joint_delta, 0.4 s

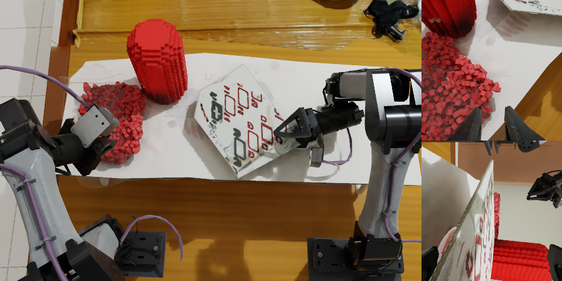R joints 4 136 75 -89 -74 118, 266 -94 75, -31 94 -14, -7 12 99, 89. L joints 33 63 50 -69 39 77, 210 287 173, 44 -47 -77, -72 -69 1, 19. Camera -47 50 933, 33 2 -94, 4 -100 -1

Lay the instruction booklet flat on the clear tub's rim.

R499479508474503497501
